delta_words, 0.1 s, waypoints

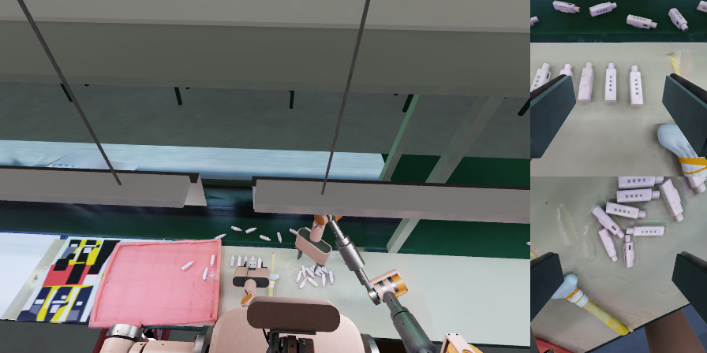R 187 1111 562, -6 100 -7, 74 -1 -67, 78. L -42 1166 578, 3 64 77, 100 0 -4, 62. Camera 1242, 0 72 69, 100 -1 0

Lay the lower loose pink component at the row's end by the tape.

R right 1 tipaway 0 open 1 L left 19 up 15 near 20 tipaway 0 open 16
